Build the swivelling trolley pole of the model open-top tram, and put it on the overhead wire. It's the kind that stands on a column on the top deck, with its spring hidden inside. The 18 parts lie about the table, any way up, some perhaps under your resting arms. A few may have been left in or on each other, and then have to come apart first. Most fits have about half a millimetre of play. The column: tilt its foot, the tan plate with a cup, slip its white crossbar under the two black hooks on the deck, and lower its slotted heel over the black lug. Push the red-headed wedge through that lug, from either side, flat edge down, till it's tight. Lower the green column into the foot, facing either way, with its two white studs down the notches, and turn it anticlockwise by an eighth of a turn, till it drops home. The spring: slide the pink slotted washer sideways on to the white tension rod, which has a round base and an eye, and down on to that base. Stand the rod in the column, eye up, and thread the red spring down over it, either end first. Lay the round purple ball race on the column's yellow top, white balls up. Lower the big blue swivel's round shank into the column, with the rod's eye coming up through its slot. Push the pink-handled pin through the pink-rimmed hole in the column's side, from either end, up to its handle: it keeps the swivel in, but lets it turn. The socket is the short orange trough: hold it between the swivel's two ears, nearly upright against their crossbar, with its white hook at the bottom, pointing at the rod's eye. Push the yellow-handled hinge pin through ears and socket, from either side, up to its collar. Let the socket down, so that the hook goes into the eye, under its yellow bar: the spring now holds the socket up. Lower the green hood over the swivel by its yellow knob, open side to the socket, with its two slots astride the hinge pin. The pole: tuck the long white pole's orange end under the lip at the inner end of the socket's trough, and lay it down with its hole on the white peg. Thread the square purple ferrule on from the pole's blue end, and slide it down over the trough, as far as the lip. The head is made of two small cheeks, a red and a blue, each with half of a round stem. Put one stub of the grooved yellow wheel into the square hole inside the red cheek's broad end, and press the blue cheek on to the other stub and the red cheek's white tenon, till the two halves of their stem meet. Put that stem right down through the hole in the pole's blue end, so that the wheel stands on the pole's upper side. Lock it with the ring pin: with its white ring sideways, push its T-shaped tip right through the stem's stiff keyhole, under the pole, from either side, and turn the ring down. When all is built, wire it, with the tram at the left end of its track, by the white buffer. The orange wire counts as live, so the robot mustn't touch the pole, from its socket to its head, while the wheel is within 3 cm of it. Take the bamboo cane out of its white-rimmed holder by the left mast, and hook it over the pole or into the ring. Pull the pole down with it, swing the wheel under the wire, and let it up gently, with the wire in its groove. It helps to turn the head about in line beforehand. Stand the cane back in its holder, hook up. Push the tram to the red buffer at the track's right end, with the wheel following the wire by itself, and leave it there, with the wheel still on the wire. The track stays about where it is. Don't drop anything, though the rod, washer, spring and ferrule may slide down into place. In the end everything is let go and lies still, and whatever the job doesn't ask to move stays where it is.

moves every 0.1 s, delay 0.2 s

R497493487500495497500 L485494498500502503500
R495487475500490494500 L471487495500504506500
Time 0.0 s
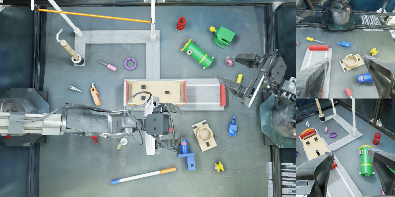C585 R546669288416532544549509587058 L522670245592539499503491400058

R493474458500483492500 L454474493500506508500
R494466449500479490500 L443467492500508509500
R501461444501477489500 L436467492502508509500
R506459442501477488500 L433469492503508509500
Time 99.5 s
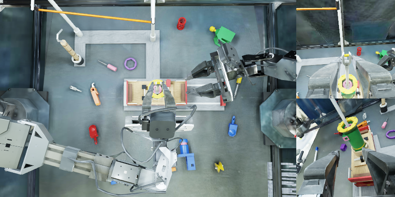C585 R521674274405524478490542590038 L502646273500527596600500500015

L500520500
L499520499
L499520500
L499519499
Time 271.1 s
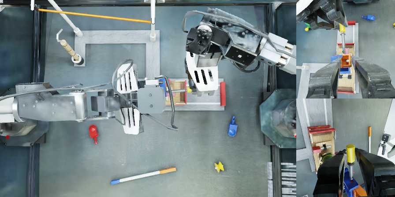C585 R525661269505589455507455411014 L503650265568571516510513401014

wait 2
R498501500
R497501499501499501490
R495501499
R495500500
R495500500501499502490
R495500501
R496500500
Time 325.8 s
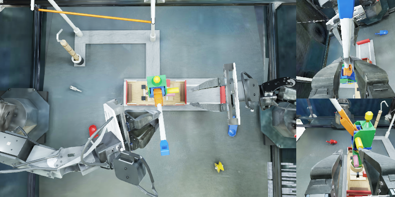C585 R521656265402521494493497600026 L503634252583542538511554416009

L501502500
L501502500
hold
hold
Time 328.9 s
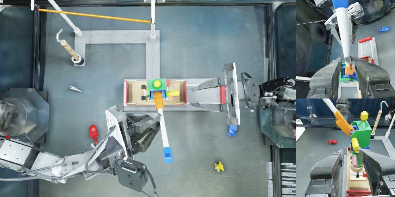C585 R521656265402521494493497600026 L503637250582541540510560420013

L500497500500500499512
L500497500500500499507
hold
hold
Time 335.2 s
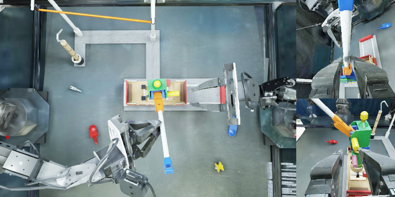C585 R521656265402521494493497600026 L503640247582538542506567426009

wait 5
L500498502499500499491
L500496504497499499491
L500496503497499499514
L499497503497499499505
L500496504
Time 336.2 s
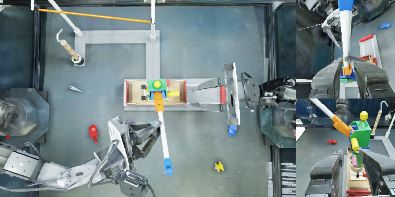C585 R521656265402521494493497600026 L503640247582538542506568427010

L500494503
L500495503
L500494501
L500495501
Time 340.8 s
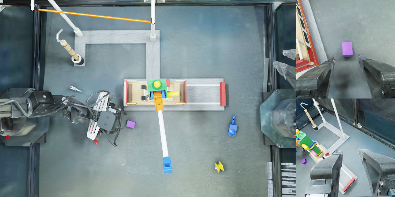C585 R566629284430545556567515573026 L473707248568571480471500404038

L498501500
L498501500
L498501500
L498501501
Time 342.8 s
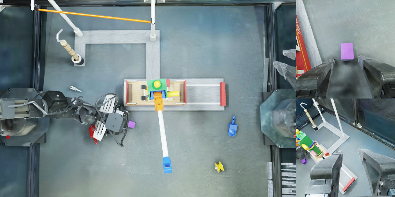C585 R566629284430545556567515573026 L476715246566572479470499405038

L506500497
L504500498
L502500498
L502499498
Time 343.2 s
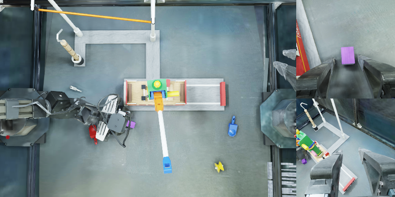C585 R566629284430545556567515573026 L478715246566572479470499405038

L502499498
L502499499
hold
hold
hold
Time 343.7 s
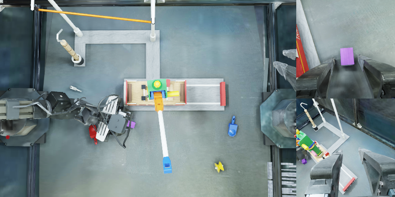C585 R566629284430545556567515573026 L479715245566572479469500405039

hold
L500500500500500500461
L501499500500500500461
L500500500500500500475
L500500500499500500480
L501499501499499500480
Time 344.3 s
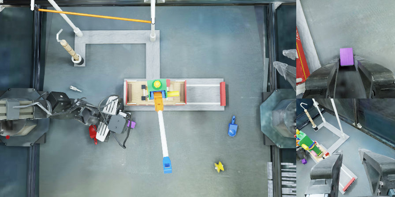C585 R566629284430545556567515573026 L479715245566572478469500405020

L500500500499499500480
hold
hold
hold
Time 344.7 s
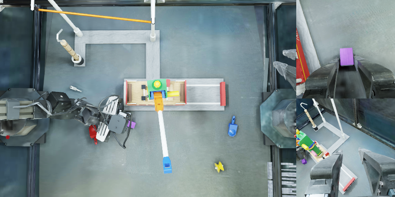C585 R566629284430545556567515573026 L479715245566572478469500405020

hold
R488503490497495502500 L500494501
R477507480493490504500 L500488501
R463514467487484506500 L501477501
R455520461483482507500 L502471501
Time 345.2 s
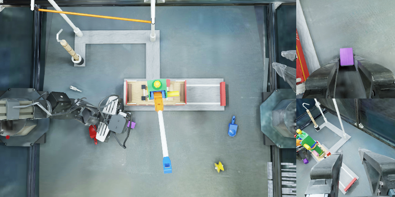C585 R563629282427544553565517574026 L478715245566572478469499405020

R452521457479483509506 L511461494496498492490
R452521456477484510506 L520454487490495486490
R452521454473486511506 L531450475485495482490
R452521452470488511500 L537448466483497481490
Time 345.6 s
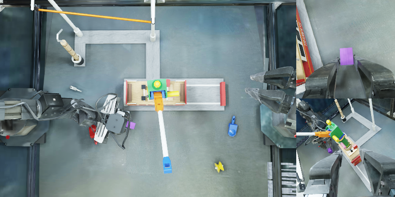C585 R548634269414544527545539580030 L480705244569568477472496404020

R454522452466492511500 L539446462483498480490
R455521452462495510500 L539446462483498479490
R458521457461502508505 L534451467485497481490
R461522462461507506505 L529456471487497484490
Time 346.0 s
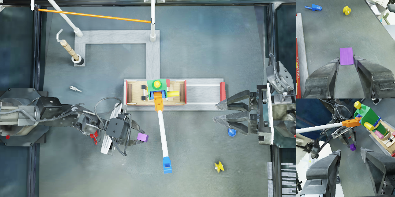C585 R531641252407536500527571565034 L492688233583546469474484405020

R470515469470508504505 L518473482492498490490
R481513479480509501500 L509486491497499495490
R491509492489508499500 L504494498
R486513488482512498500 L502496498
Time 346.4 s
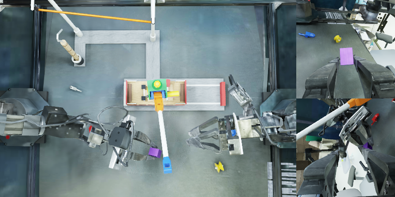C585 R517648238404528491524592530039 L500676225590528467473475407020

R481517480478519496500 L501497498
R478519472478523495500 L501497498
R483521470483528492500 L501498498
R487522472487533490500 L501498498
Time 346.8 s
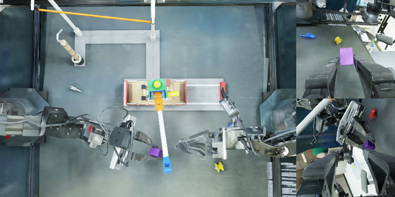C585 R511655233405531502531595505040 L501676225591527467474475407020

R494520475493535488500
R500517478497535486500
R505512483500534486500
R507506487502532486500
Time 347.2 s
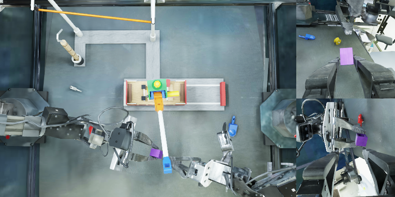C585 R507664223417544533539590479040 L501675225591527467473475407020

R502503498501522491500
R496504506500512495500
R494500508500505499500
R496495508
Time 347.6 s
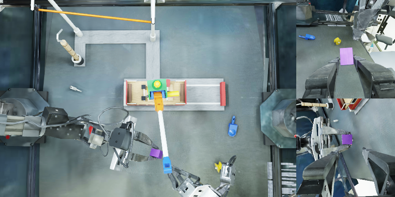C585 R508669218439554559543584468040 L501675225591527467473476407020

R498491505
R498490505
R498490504
R499491504
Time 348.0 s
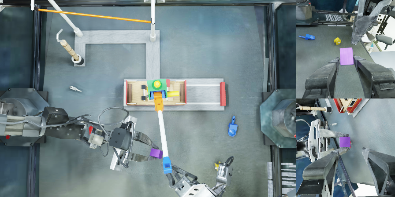C585 R507671219442554561544584467040 L501675225591527467473476407020

R499491503
R499492502
R499494502
R499496501
hold
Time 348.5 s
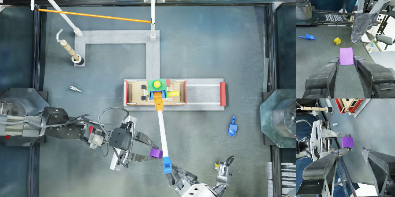C585 R507670220442554561543584467040 L501675225591527467473476407020

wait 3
R498501500
R495502500499500500500
R495503501
R494505502
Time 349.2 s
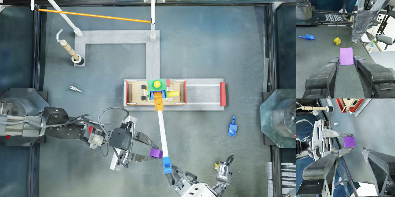C585 R506669220441554560542584466040 L501675225591527467473476407020

R494507503499501498500
R494508502
R495510503
R495511503
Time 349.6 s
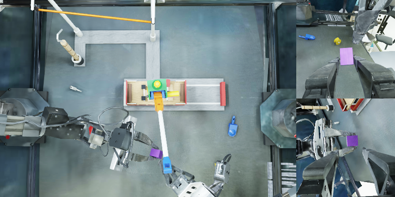C585 R504668221441554559542584465040 L501675225591527467473476407020

R496511503
R496510504
R495511505
R496511505
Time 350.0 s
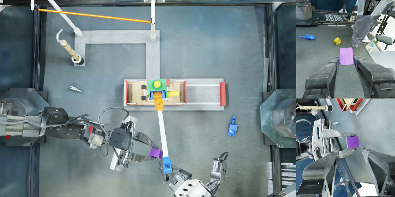C585 R503669222441555559542583464040 L501675225591527467473476407020

R496511505
R496512505
R497512504
R497512505
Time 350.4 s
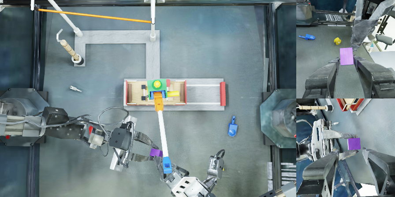C585 R501670223441555559542583464040 L501675225591527467473476407020

R497513506
R498513505
R499512504
R501511503
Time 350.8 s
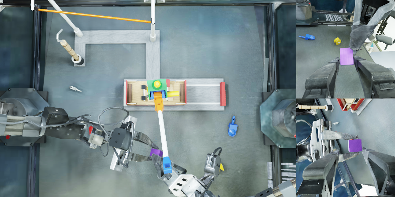C585 R499671224441555559542583464040 L501675225591527467473476407020

R501510502
R502509503
R502510502
R502508502
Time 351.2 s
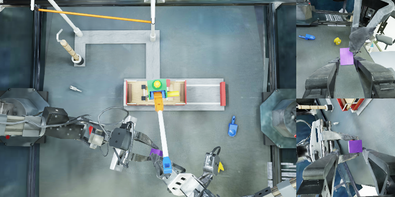C585 R499672225441555559542583464040 L501675225591527467473476407020

R501504501
R500502501
hold
hold
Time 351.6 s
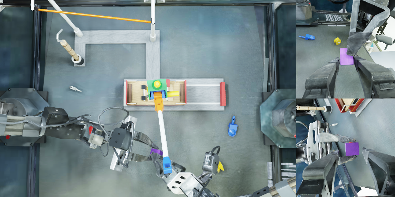C585 R499674225442556560543583464040 L501675225591527467473476407020

hold
hold
R501500499500500500460
R500501500500500500460
R500500500500500500474
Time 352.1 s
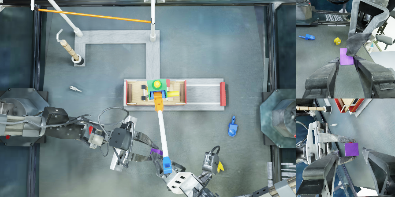C585 R499674225442556560543583464034 L501675225591527467473476407020

R500499500500500500479
R500500500500500500479
R500499500500500500479
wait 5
L499500499500500500514
L500499499499500500510
L500500499500500500508
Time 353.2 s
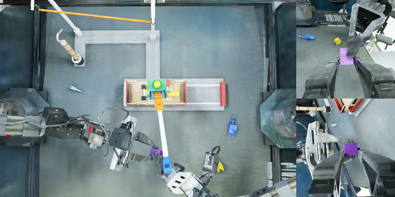C585 R500674225442556560543583464022 L501675225591527467473476407021

hold
hold
hold
L491498503
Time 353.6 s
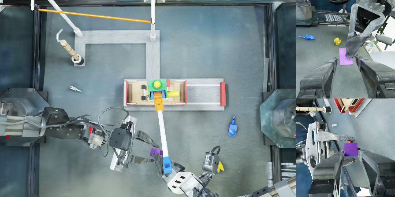C585 R500674225442556560543583464022 L501675224591526467473475407030

L482495507
L474493510
L473492513
L481480510499497501500
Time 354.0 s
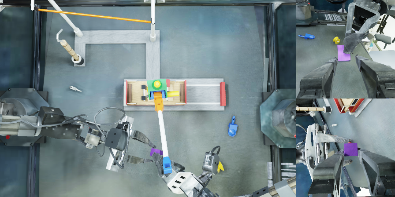C585 R500674225442556560543583464022 L499675224590527467473476407030

L490469508499495501500
L495462506499494502500
L499469503499495501500
L499466501498495501500
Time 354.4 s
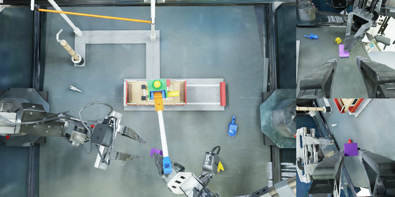C585 R500674225442556560543583464022 L492667228591527470476475406030

L499463499497495501500
L499456498497494501500
L499466498498495501500
R500485497497500504490 L496457498496494502500
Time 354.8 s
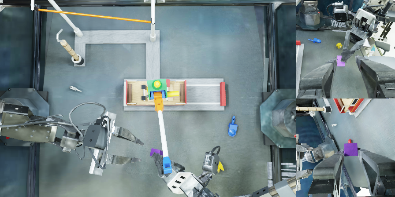C585 R500674225442556560543583464022 L491655228593528475482473405030

R500472493494500507490 L493445498494492503500
R500450489489500512490 L488433497491491503500
R501438485485499515490 L485430497490490503500
R503431481483497517490 L485438499491491503500
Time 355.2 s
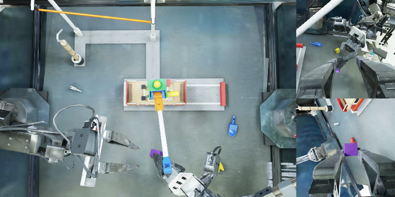C585 R499669225440555558540583461022 L489639227593530480491466406030

R504430480483496518490 L485445500492493502500
R505439482485496515490 L491467501495495501500
R504447485487496513490 L496484501497497500500
R504453487489496511490 L501496502
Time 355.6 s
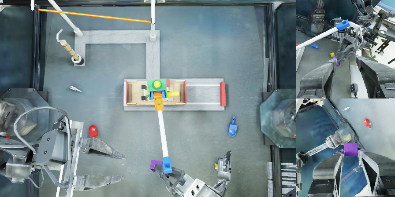C585 R500647220429553547525581447022 L484619226594531486501456410030

R503466490492497508490 L502498502
R504466491492496508490 L502498501
R504462491492495509490 L502498501
R505456492491495511490 L501499501
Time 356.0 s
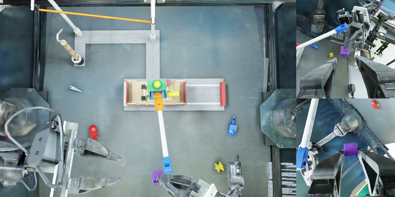C585 R500633218423549540517577439022 L483617226594531487502455411030

R504466492493496509490
R504470497494497507490
R504472500495498507490
R504471502496498507490
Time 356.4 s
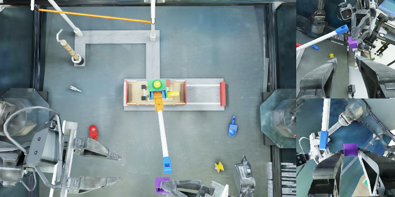C585 R502622217417544533512573433022 L483616226594530487502455411030

R503475504496499506490
R502479503497499505490
R501483503498499504490
R501487502498500503490
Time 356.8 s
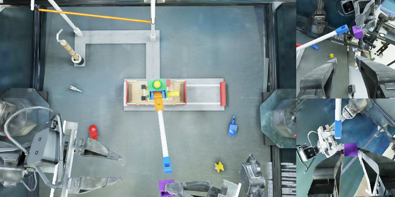C585 R503613218414540530508570429022 L483617226594530487502455411030

R500493503497499502490
R499499504497498501490
R499500504498498501490
R498506504
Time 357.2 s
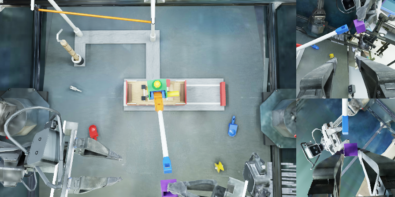C585 R504610219413539529506569428022 L483617226594530487502455411030

R499509503
R498509502
R498507500
R499505499
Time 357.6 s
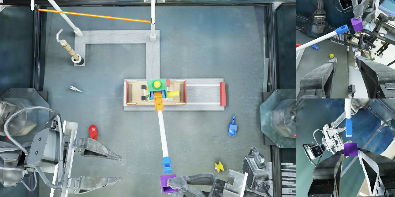C585 R504610221412538528506568427022 L483617226594530487502455411030

R499504498
R499504498
R499504498
R499503498
R499502499
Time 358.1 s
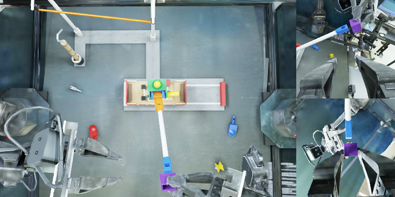C585 R503611222412538528507568427022 L483617226594530487502455411030

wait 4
R501499500499500499490
R501497500
R501494500498499499490
R501491501
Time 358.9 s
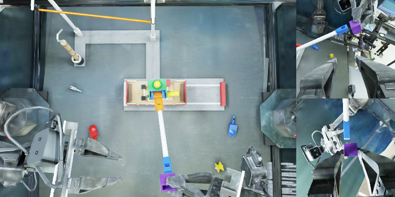C585 R503612221412539527507567426022 L483617226594530487502455411030

R500493502
R500496504
R500498504
R500500505
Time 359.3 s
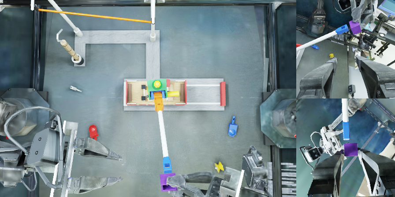C585 R504611221412541526509566426022 L483617226594530487502455411030

R501500504
R501499502
R501499502
R501498501
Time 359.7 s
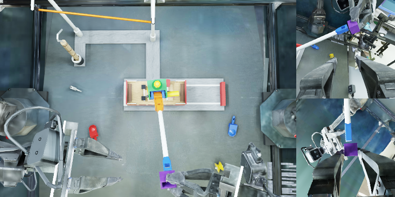C585 R503611223412540526508566426022 L483617226594530487502455411030

hold
R501498501
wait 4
R500499500499501498490
R499499501498502498490
R499499502
R497503502
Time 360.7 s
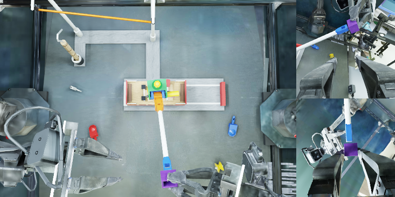C585 R504611223413541526508565425022 L483617226594530487502455411030

R497504502
R498506502
R498507502
R499508502
